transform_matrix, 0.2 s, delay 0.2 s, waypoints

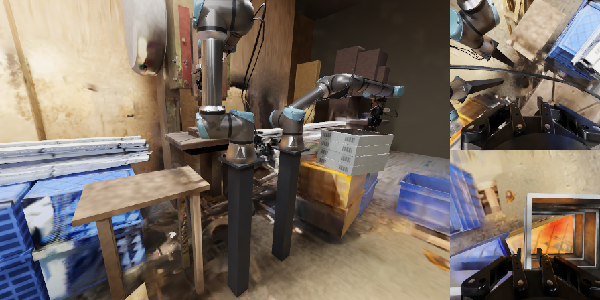R -163 -1024 183, 4 6 -100, 27 96 7, 40. L 445 132 444, -5 -2 -100, 85 52 -5, 46. Camera -612 726 374, 79 -56 -25, -57 -82 0
right matrix: -0.962 0.269 0.044 -0.163 0.272 0.960 0.064 -1.024 -0.025 0.073 -0.997 0.183; gripper: 0.040
left matrix: -0.523 0.851 -0.047 0.445 0.852 0.523 -0.018 0.132 0.009 -0.049 -0.999 0.444; gripper: 0.046

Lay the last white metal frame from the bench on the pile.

right matrix: -0.962 0.270 0.047 -0.166 0.272 0.960 0.065 -1.026 -0.028 0.075 -0.997 0.256
left matrix: -0.532 0.845 -0.045 0.445 0.846 0.532 -0.018 0.133 0.009 -0.048 -0.999 0.444
